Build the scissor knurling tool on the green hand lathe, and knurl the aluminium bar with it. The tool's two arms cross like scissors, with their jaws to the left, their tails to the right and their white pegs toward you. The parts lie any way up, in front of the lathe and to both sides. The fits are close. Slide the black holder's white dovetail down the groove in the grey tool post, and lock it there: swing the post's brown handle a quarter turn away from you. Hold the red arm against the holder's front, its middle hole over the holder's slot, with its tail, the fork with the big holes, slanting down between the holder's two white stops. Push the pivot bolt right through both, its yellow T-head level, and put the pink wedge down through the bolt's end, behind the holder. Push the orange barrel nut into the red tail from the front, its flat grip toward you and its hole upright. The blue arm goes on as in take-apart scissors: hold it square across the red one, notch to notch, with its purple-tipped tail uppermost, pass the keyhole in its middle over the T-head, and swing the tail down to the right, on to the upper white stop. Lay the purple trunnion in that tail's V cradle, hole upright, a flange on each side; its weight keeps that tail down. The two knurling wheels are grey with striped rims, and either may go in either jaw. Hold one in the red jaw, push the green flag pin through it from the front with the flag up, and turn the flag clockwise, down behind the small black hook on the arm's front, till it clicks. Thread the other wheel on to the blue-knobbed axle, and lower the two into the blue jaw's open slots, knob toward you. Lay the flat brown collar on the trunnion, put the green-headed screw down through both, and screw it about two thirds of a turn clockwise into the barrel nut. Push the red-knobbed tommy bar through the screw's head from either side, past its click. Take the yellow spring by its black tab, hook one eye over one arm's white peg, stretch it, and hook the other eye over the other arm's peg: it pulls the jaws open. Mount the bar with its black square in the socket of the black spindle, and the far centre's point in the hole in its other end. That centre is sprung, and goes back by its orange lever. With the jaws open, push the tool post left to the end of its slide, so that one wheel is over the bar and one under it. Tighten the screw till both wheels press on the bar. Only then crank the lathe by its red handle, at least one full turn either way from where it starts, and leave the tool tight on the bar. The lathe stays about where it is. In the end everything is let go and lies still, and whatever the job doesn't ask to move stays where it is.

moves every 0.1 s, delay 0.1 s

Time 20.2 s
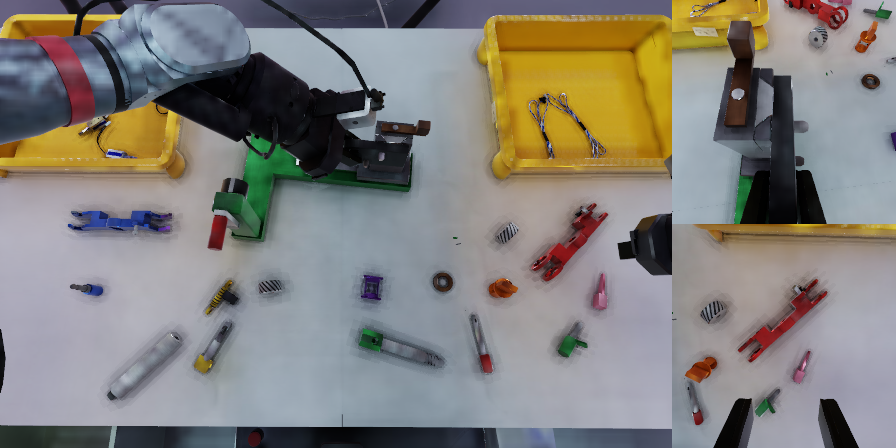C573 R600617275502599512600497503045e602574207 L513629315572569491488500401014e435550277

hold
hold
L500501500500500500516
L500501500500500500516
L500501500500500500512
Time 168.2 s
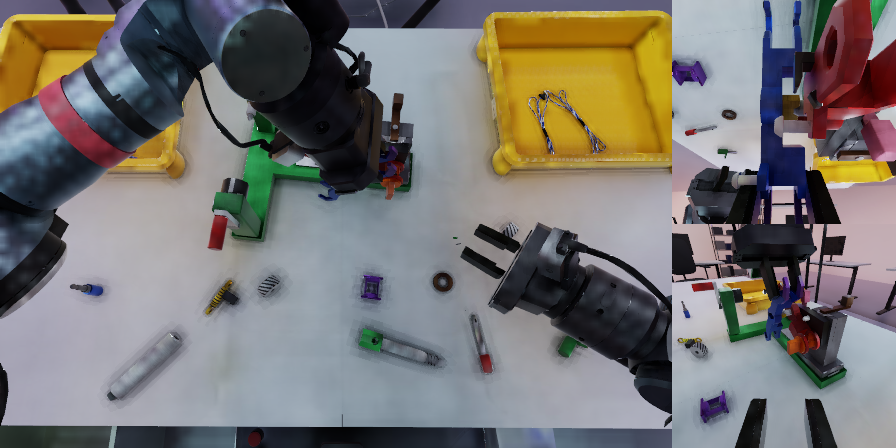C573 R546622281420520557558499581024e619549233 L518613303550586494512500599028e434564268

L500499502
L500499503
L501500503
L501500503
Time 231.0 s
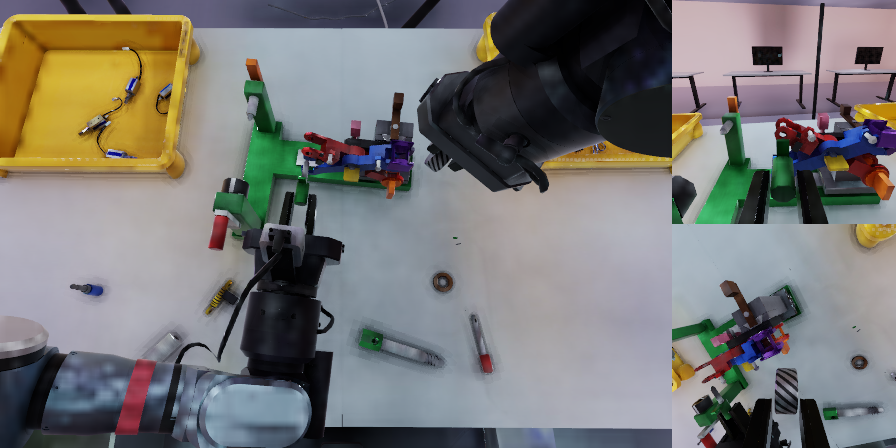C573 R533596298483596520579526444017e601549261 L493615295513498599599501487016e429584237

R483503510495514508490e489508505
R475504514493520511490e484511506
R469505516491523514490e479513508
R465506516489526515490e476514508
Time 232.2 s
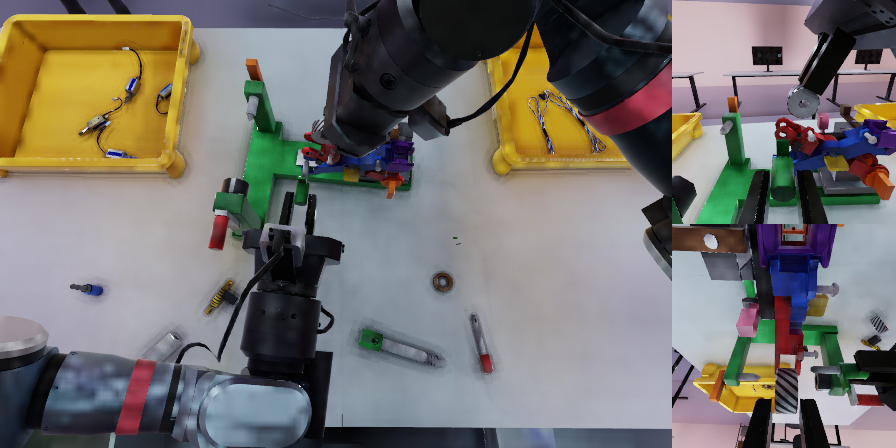C573 R499603311454589507490503401017e578561267 L493615295513498599599501487016e429584237

hold
hold
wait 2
R499501500
R498501499
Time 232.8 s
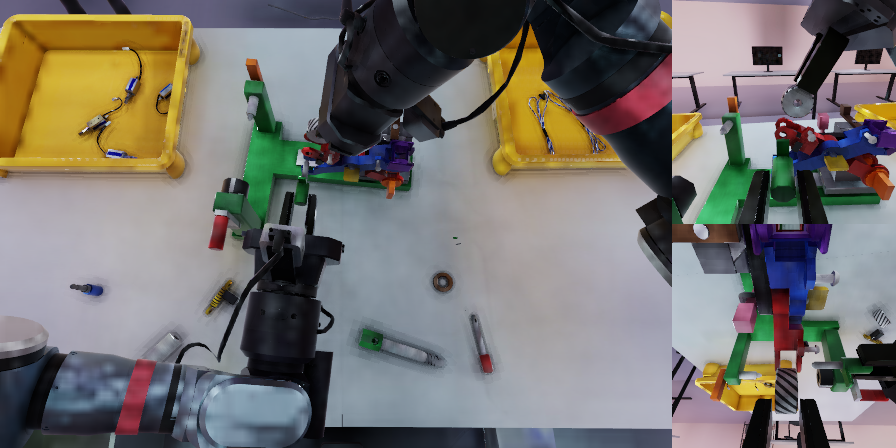C573 R499603312453588507488502401017e577561267 L493615295513498599599501487016e429584237

R498502499
R498502500
R499502500
R499502500
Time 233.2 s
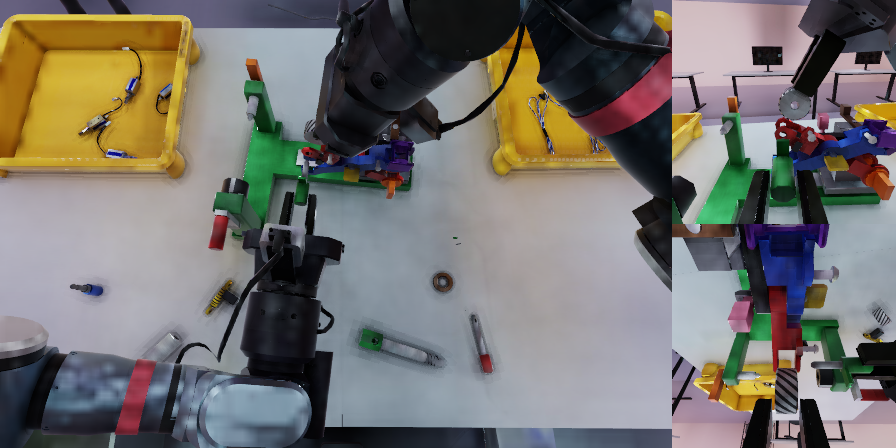C573 R498603311453588507488501401017e576561267 L493615295513498599599501487016e429584237

R498502500
R498503500501500500490
R498502500
R498502499
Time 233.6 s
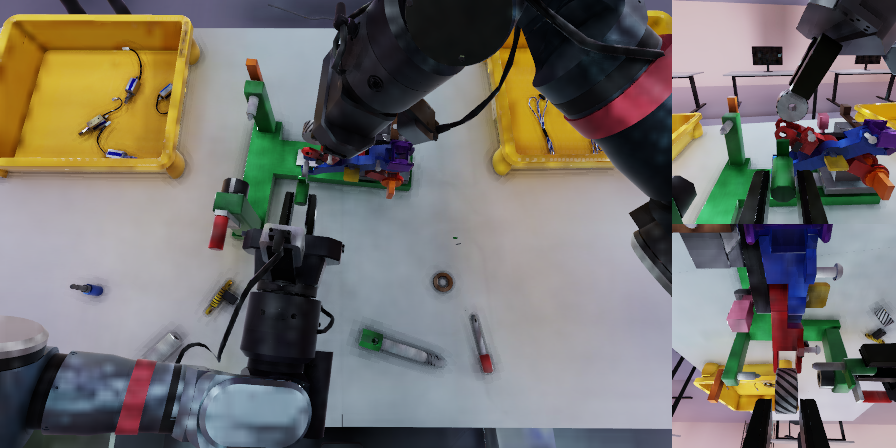C573 R497604311453588508488502401017e576562267 L493615295513498599599501487016e429584237

R498501500
R499502500
R500503500
R500503500
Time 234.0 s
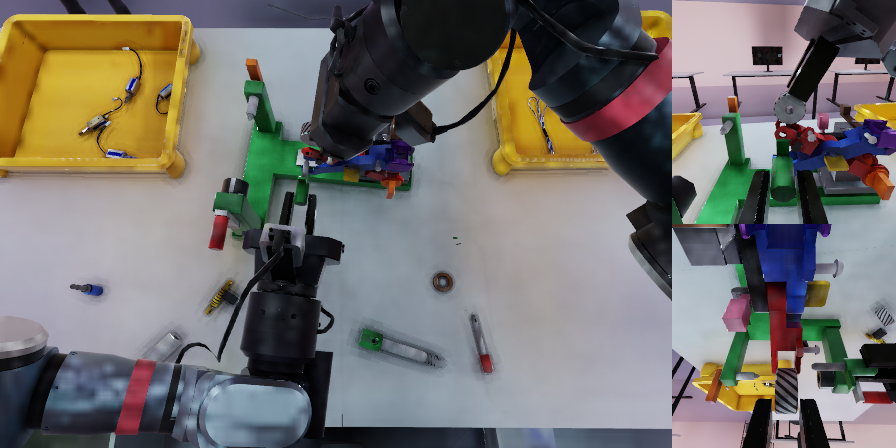C573 R496605311453588508488502401017e575562267 L493615295513498599599501487016e429584237

R500503500
R499503501
R499503501
R500503500
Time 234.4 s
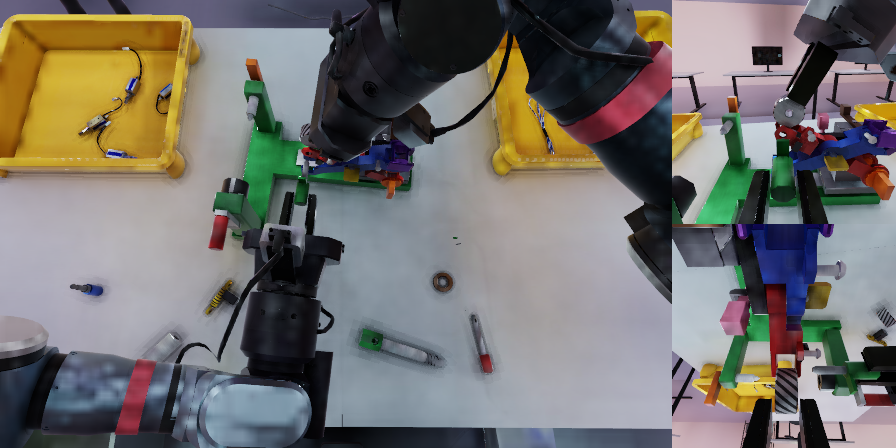C573 R496606311453588508488502401017e575562266 L493615295513498599599501487016e429584237

R500503500
R500503500
R499503500
R499503500
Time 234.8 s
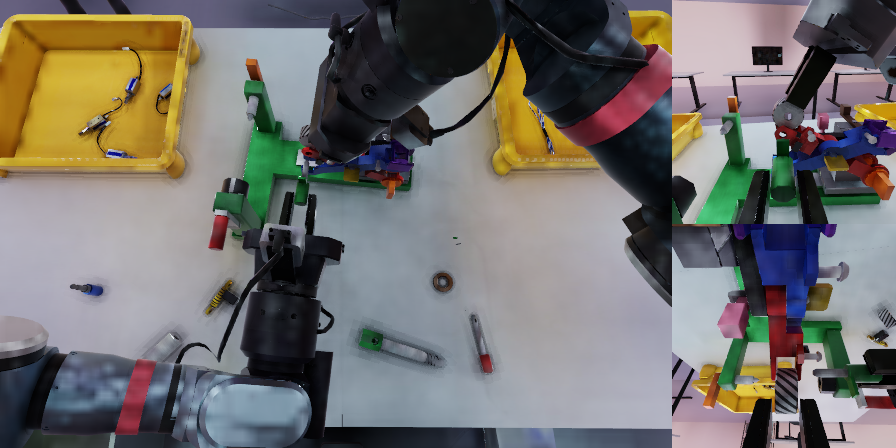C573 R496607311453588508488502401017e575563266 L493615295513498599599501487016e429584237

R499503500
R500503500
R500503500
R500504500
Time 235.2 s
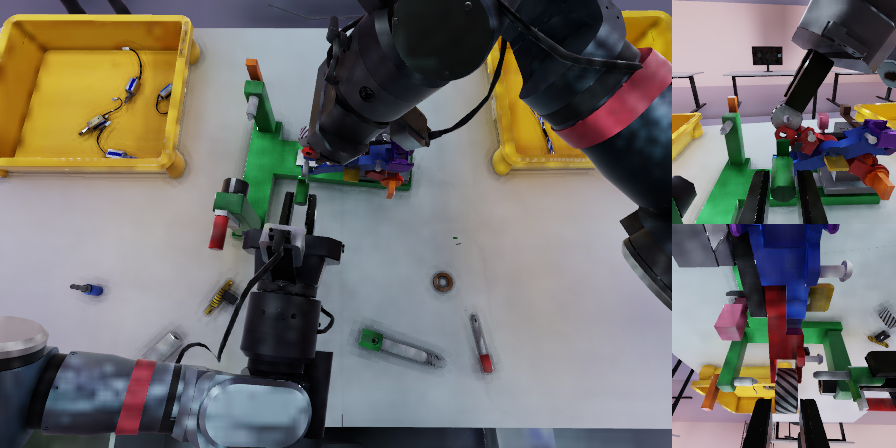C573 R496608311453588508488502401017e575563266 L493615295513498599599501487016e429584237

R499504500
R500503500
R500503500
R500503501
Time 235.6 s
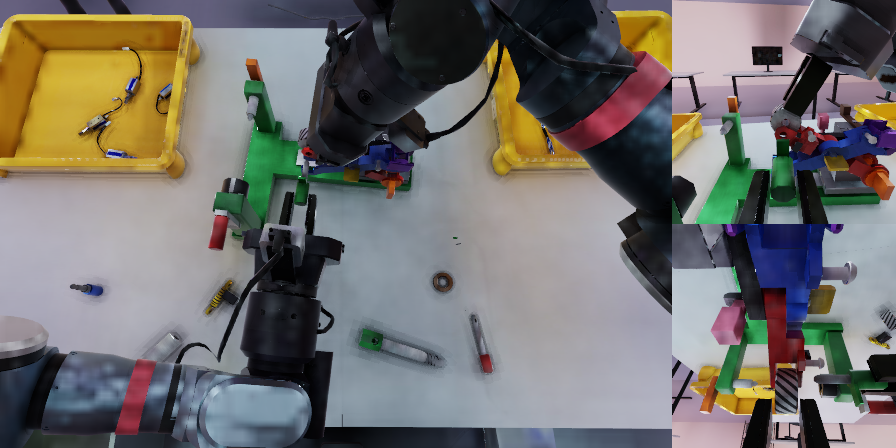C573 R495609311453588508488502401017e574563266 L493615295513498599599501487016e429584237

R499503501
R499503500
R499503500
R500503500
